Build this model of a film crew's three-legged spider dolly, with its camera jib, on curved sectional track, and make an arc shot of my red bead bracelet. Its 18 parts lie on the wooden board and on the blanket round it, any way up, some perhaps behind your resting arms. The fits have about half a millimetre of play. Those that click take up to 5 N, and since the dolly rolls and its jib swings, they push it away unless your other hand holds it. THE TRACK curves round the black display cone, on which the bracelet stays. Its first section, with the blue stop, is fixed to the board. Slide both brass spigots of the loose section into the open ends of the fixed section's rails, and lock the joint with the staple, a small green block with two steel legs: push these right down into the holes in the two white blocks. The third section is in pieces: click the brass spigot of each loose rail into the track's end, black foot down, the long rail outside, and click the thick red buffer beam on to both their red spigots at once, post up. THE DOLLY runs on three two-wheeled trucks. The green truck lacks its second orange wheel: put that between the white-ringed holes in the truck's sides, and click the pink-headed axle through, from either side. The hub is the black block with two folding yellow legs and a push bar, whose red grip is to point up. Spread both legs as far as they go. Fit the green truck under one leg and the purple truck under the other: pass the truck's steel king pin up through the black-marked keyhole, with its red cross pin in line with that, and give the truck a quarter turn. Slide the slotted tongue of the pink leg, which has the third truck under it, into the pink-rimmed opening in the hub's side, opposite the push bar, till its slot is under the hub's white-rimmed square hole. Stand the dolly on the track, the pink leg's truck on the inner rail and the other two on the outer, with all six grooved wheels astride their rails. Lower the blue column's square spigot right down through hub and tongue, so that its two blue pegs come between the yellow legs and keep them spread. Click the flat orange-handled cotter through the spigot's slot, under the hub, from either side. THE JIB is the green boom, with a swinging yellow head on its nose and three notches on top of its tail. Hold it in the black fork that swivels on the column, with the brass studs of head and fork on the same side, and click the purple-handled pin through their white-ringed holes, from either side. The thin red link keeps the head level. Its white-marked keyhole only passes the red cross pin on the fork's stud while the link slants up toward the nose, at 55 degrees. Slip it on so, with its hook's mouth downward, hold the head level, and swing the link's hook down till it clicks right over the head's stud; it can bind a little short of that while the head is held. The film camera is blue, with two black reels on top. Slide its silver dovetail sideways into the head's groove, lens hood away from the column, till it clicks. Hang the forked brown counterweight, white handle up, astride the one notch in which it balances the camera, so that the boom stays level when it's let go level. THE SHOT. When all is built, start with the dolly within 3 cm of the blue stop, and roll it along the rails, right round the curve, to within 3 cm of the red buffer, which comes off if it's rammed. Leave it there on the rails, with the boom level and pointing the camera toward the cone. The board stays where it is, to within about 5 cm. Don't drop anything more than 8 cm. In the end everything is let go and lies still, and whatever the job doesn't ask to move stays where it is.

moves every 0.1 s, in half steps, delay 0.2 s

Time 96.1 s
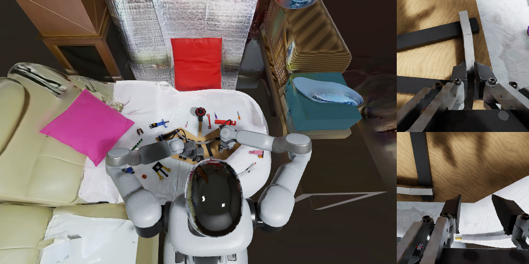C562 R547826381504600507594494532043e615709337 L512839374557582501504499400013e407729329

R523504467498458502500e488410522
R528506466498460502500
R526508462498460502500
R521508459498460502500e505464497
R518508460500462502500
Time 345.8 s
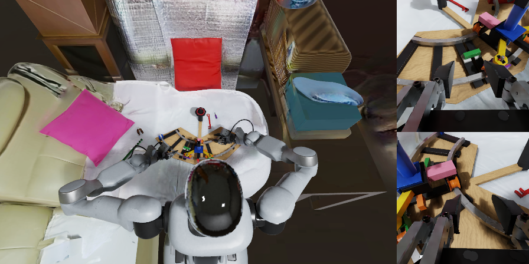C562 R528822410426557535546506588043e623724324 L462815385557564551572491431043e375716286

R502500527498514498500 L448510508490496511500
R500498526500512498500 L450506510491496509500
R506502541500520498500 L435514504484496512500
R507502548498524498500e490520498 L420512510483494516500
R504502527498514498500e495516495 L446506510490496511500
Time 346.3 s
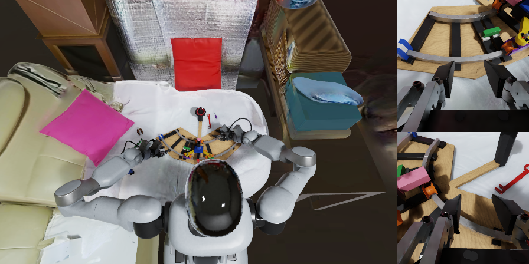C562 R530823419434559547561506579043e622725325 L447818385549576543574490434043e375714285

R507500531500516498500 L448508510490496511500
R512506542501522496500 L432516506486496514500
R507508548498522498500 L420518510483496516500
R506504529498514500500 L450512506491496509500
R511504532500516498500 L450512508490496511500
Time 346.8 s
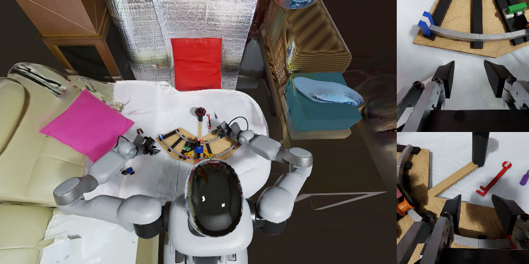C562 R531825428444562556574505567043e619729326 L432821386539586534577491437043e375713288

R514510541499522496500 L437518504484496514500
R509510548499524496500 L422520510483494516500
R505502531500514498500 L446512506491496509500
R510506530500514498500 L447514504490496511500
R516512541499520496500 L435518504484496514500
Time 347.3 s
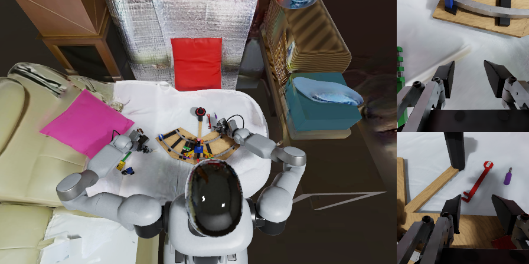C562 R533826437455563563583504555043e613732328 L419824388530592526579491440043e376713293

R511512548499524496500 L424520508481494515500
R507504531500516498500e477520503 L446512508490496511500
R512510530498516498500e473524502 L447514504490496511500
R518518541498522498500 L435520502486496512500e514492541
R510518550498524498500 L422522508483494516500e520490552
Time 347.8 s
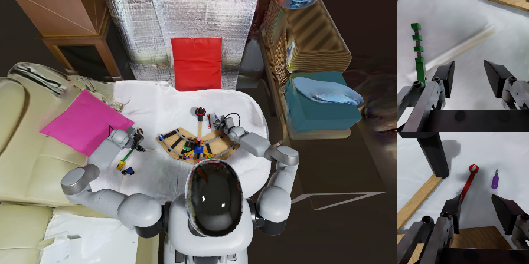C562 R536830445468566568591502541043e605736331 L406829388520597515581492442043e379714300

R515522549499524496500 L416524507483494516500
R521522550499526496500 L418526508483494516500
R519522545499524496500 L420526504483494516500
R515514531499516496500 L445516504490494511500
R514504514500508498500 L453512503493494509500
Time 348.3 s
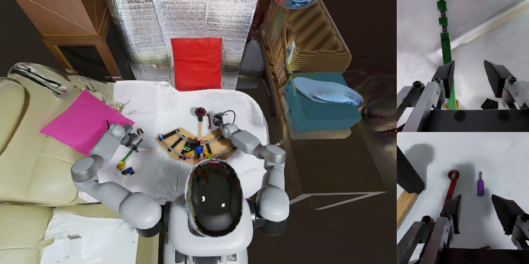C562 R537836457484567572598500521043e593740334 L388835390507600500584494446043e385714312

R513498508 L455512501493496509500e523496534
R507496505 L461512504493498509500e525496536
R504496503 L461508502493498507500
R502496502 L467506501495496505500
R502496502 L470506499497496506500
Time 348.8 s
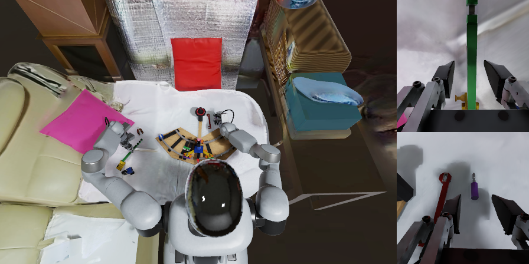C562 R539836458486567573598500519043e589741335 L382838390503600494585495447043e390715319

R502496502 L476506496495498505500
R502496502 L482506497495498503500
L482506501497498504500
L478506497e513496518
L483506495497500504500e513494518
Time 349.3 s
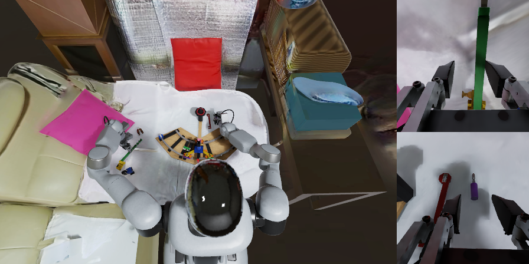C562 R539836459487567573598500518043e589741335 L377839391500600491586496448043e394716323

L482500499
L491498503
L494498501
L496498499
hold
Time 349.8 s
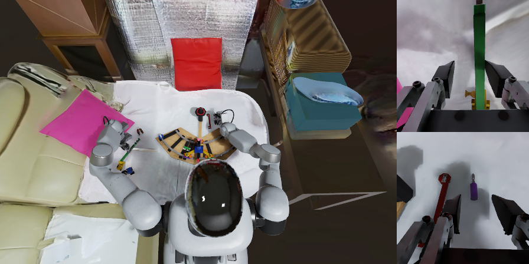C562 R539836459487567573598500518043e589741335 L375840390499600490586496448043e396716325

hold
L494500499
L494500499
L496500499
hold
